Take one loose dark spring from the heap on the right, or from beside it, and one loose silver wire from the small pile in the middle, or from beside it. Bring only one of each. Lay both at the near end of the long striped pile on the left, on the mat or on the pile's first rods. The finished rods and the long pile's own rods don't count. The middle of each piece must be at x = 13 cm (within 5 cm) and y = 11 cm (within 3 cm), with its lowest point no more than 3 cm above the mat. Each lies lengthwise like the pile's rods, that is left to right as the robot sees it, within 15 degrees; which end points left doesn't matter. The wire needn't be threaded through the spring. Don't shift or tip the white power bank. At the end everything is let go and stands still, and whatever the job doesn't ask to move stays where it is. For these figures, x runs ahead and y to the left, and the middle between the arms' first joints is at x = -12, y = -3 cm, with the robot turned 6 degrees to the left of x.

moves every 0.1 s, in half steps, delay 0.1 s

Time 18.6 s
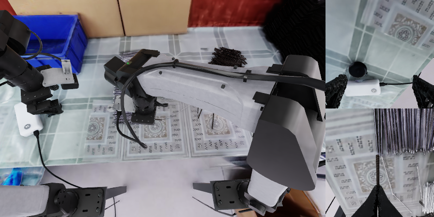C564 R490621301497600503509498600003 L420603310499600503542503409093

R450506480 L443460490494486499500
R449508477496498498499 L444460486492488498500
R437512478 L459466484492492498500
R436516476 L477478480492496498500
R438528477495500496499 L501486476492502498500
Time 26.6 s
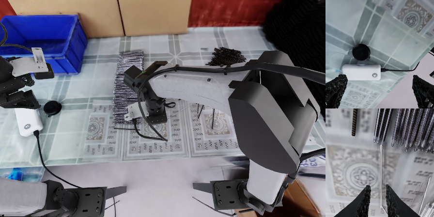C564 R499635306501600500483501599024 L408597309500600499552499414093

R500498504
R497494505
R495490506505500504500
R495488506
R496490503
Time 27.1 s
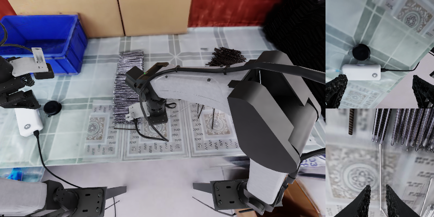C564 R500636306500600500483500599024 L408597309500600499552499414093

R498492499
R501496498
hold
hold
hold
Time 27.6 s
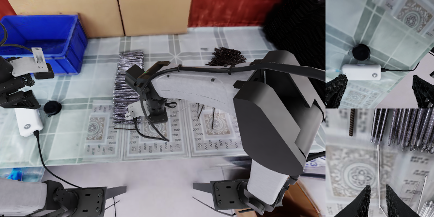C564 R499635306498600501483498599024 L408597309500600499552499414093

R504506500
R506512501497500496500
R508516502
R510520503495500496500
R510522503495500493500
R511528501495500493500
R510532498493500492500
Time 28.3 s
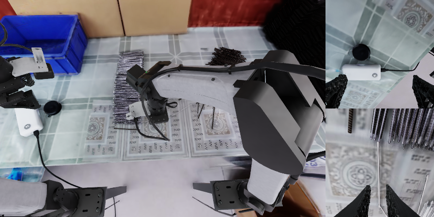C564 R500635306499600501483499599024 L408597309500600499552499414093

R509532495493500492500
R509532495493500492500
R508532497493500492500
R509532495493500492500
R508532497493500492500
R508526497495500493500
R504514500
R503508499
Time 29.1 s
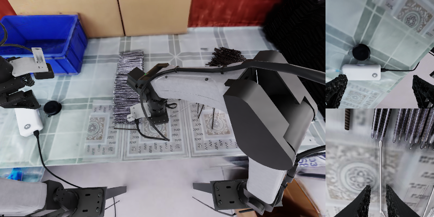C564 R501638306501600499483501598024 L408597309500600499552499414093

R503508499
R503508499
R503508499
R503508499
R503508499
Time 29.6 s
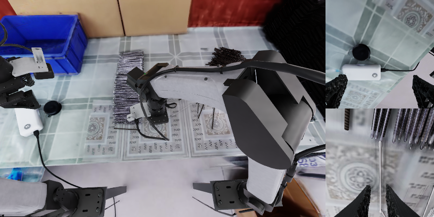C564 R501638306501600499483502598024 L408597309500600499552499414093

R503508499
R503508499
R503508499
R503508499
R503508499498500499476
R503508499498500499476
R505508494497500496492
R506508492
R506508492
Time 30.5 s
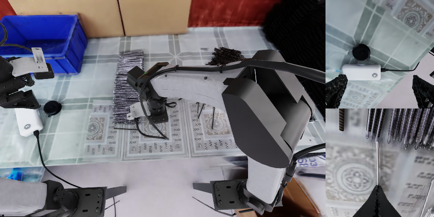C564 R501638307501600499483501599001 L408597309500600499552499414093

R506508492
R503492495502500501500
R498478499505500504500
R500458496503508504500
R501438494502514501500
R503424486500524500500
R502412479500532500500
R502422481504526502500
R503430486505518504500
R496436489506510505500
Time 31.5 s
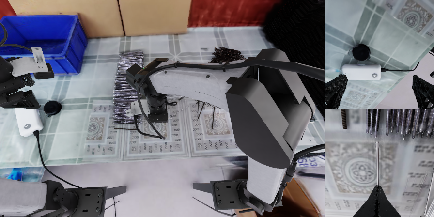C564 R502635306504600496494504600001 L408597309500600499552499414093

R495440493507506508500
R491440496507504508500
R491440496509502509500
R490446497509502509500
R491458500507502508500
